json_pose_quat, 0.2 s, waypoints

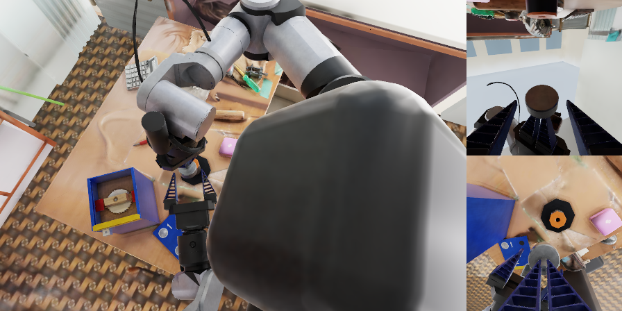R 310 -142 214, 15 5 -99, -58 -80 -12, 10. L 301 -122 184, 42 -91 0, 91 42 0, 75. Camera 131 17 889, 9 -31 -95, -96 -29 0
{"right": {"position": [0.310, -0.142, 0.214], "rotation": [0.046, -0.948, 0.310, -0.062], "gripper": 0.010}, "left": {"position": [0.301, -0.122, 0.184], "rotation": [0.594, 0.381, 0.596, -0.382], "gripper": 0.075}}

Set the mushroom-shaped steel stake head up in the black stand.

{"right": {"rotation": [0.045, -0.948, 0.310, -0.062], "gripper": 0.000}, "left": {"position": [0.304, -0.129, 0.185], "rotation": [0.595, 0.382, 0.596, -0.382]}}
